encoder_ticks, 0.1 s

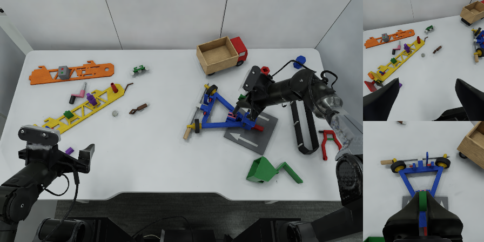R joints 5 101 -65 39 49 -84, 371 -170 148, 23 51 -83, 90 -43 -1, 6. L joints -4 35 -37 -4 51 8, 195 272 258, 70 -11 -71, -19 -98 -3, 90. Camera 2 -3 847, 40 2 -92, 1 -100 -2
2107,3196,1303,2491,2602,1094,6,2004,2444,1632,1999,2623,2140,90

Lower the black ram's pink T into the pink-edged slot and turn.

2072,3189,1344,2576,2593,989,0,2004,2444,1632,1999,2623,2140,90
